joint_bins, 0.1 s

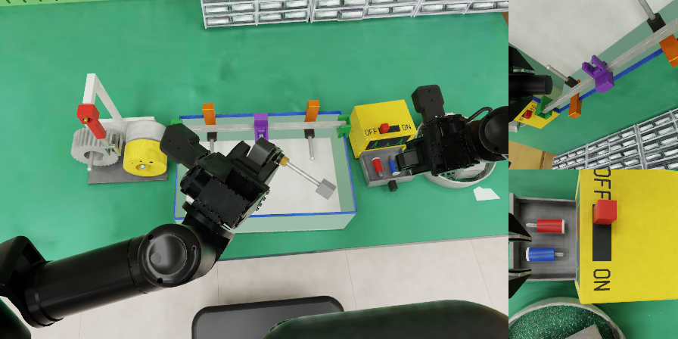R joints -46 -53 60 -78 -102 58 -35, 488 -339 73, 26 1 -97, 5 -100 0, 28. L joints -46 41 -75 -129 134 -39 55, 456 -5 256, 60 -45 -67, 47 -48 74, 20. Camera 151 58 862, 41 -4 -91, -10 -99 0

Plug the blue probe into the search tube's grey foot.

128 132 130 135 136 126 135 68 128 128 128 128 128 128 128 0
